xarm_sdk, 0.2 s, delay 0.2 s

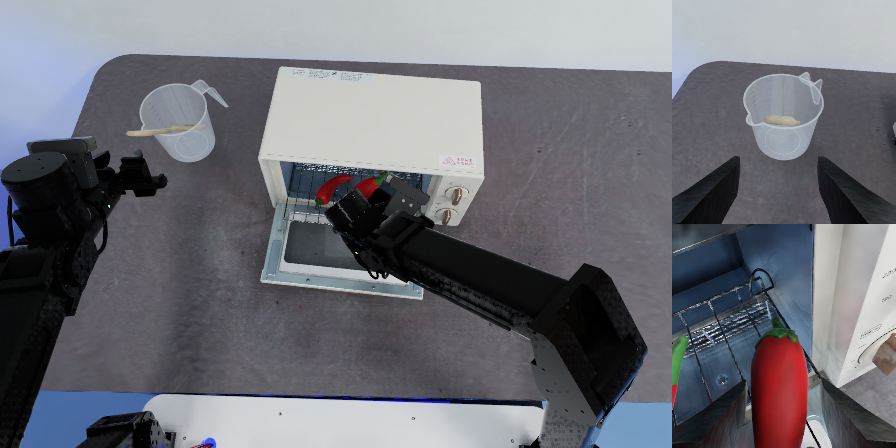R 401 -99 92, 71 -37 -60, -52 -85 -10, 42. L 394 343 247, 90 6 -43, 7 -100 1, 47. Camera 38 7 774, 43 3 -90, 3 -100 -1
right.set_servo_cartesian([401.2, -98.8, 91.8, -170.5, -52.5, -39.3])
right.set_gripper_position(408)
left.set_servo_cartesian([393.7, 343.1, 246.8, 178.9, -64.6, 5.0])
left.set_gripper_position(459)

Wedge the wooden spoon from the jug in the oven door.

right.set_servo_cartesian([405.2, -94.4, 99.0, -167.1, -51.6, -41.9])
right.set_gripper_position(421)
left.set_servo_cartesian([393.7, 343.0, 247.1, 179.1, -64.6, 4.8])
left.set_gripper_position(469)
